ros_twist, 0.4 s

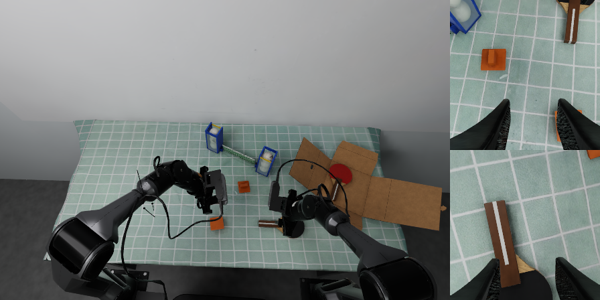R 231 -184 62, 13 24 -96, 98 -20 9, 45. L 270 18 141, 8 -57 -82, -99 -14 0, 39. Camera -7 -4 911, 50 1 -87, 3 -100 0

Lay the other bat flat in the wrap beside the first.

right_twist: {linear: {x: -0.012, y: 0.018, z: 0.001}, angular: {x: 0.02, y: 0.06, z: 0.20}}
right_gripper: {position: 0.045}
left_twist: {linear: {x: 0.000, y: 0.000, z: 0.000}, angular: {x: 0.00, y: 0.00, z: 0.00}}
left_gripper: {position: 0.040}
